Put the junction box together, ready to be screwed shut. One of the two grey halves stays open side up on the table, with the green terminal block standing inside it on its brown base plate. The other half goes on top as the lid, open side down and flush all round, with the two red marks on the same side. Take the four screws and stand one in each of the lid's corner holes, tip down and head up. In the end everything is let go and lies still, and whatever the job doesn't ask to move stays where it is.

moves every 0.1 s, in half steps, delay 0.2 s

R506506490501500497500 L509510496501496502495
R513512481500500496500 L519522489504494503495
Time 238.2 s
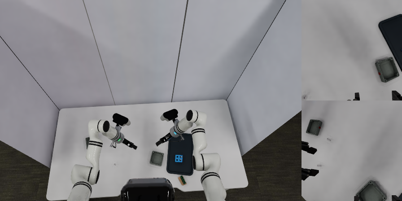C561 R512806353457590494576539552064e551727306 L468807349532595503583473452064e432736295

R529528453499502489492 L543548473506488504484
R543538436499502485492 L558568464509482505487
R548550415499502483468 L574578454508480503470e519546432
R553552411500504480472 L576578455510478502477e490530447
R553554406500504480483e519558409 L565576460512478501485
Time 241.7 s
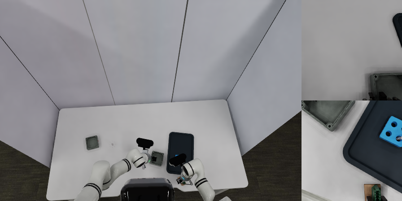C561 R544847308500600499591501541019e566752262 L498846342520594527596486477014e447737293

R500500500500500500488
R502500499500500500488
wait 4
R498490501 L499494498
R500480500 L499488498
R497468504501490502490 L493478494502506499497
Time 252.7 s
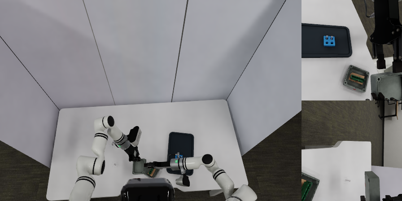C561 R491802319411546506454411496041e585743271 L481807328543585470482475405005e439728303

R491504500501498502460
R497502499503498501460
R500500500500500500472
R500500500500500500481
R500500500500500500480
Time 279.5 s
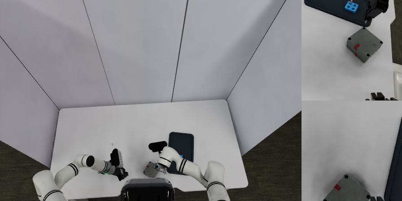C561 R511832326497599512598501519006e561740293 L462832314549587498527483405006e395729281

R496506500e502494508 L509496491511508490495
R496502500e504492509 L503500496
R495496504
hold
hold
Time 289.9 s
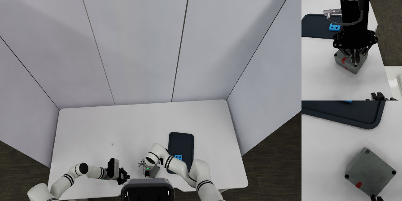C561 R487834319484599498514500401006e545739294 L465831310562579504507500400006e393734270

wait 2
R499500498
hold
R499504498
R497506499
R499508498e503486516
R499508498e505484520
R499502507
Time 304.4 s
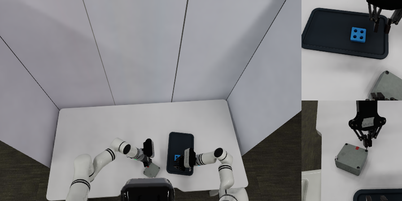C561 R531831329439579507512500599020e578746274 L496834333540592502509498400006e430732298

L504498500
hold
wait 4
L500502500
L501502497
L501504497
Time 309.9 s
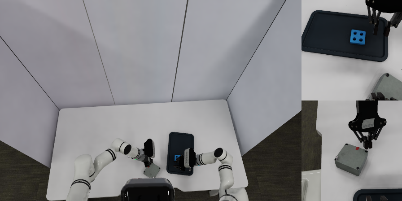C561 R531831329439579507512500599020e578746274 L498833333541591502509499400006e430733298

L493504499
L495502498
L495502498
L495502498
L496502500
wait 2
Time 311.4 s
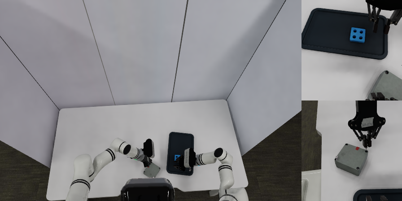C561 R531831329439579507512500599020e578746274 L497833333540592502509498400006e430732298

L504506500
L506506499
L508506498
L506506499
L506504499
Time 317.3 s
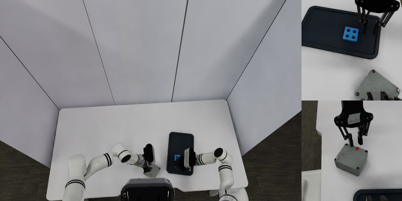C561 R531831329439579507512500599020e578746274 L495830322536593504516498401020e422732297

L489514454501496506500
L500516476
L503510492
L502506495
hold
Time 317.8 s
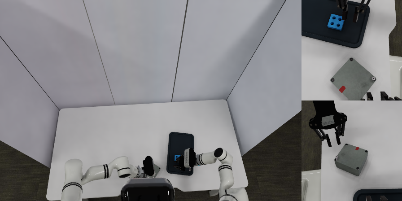C561 R531831329439579507512500599020e578746274 L492832310530595506520500402020e418734294

hold
hold
L513502498499506503500
L527504501499514507500
L541506503500518509500
L546508503498520510500
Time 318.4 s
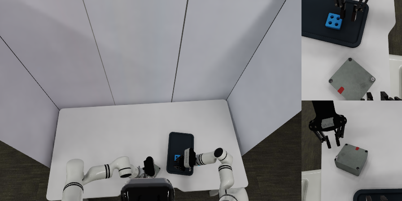C561 R531831329439579507512500599020e578746274 L493833310528596505517500402020e421735294

L531512501498512505500
L519514498
L506514495
L504508494
L502504495e503492507
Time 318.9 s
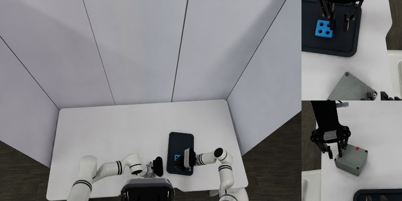C561 R531831329439579507512500599020e578746274 L500836310524597502507500400020e432734297

L501502493e502492508
L502496499
L501498497
L499498498
L499500498
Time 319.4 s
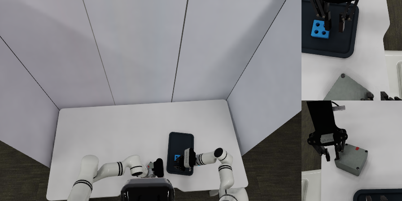C561 R531831329439579507512500599020e578746274 L500837308524597501508499400020e433734298

hold
hold
L498496501
L496494502
L495480504
L494466505
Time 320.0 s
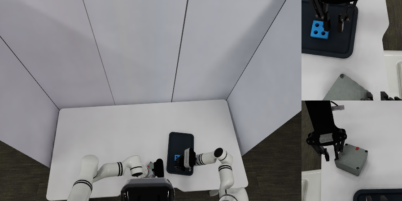C561 R531831329439579507512500599020e578746274 L500837308524597501507500400020e432733298

L473458508501498502500
L451458508
L425462511502494504500
L412464511500492504500
L408466512500492504500
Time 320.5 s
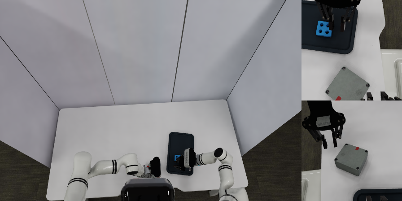C561 R531831329439579507512500599020e578746274 L494828308524597502508500400020e425729300

L413466512500492504500
L434476509502494504500
L452484507
L477492502
L491498504
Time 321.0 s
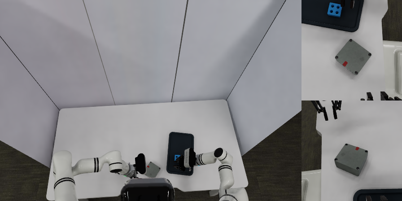C561 R531831329439579507512500599020e578746274 L476821310521598503513500401020e409722299

hold
hold
hold
hold
hold
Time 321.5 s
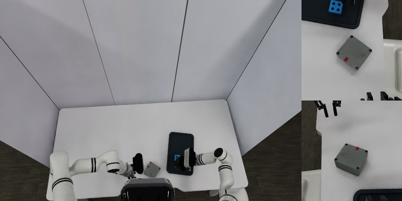C561 R531831329439579507512500599020e578746274 L474820310520598503514500401020e407721299

hold
hold
hold
hold
hold
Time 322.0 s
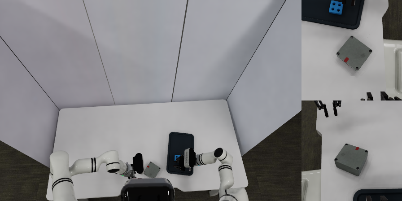C561 R531831329439579507512500599020e578746274 L474820310521598503514500401020e407721299

hold
hold
hold
hold
hold
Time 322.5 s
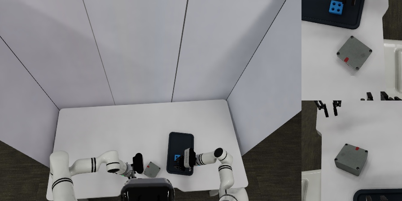C561 R531831329439579507512500599020e578746274 L474820310521598503514500401020e407721299

done
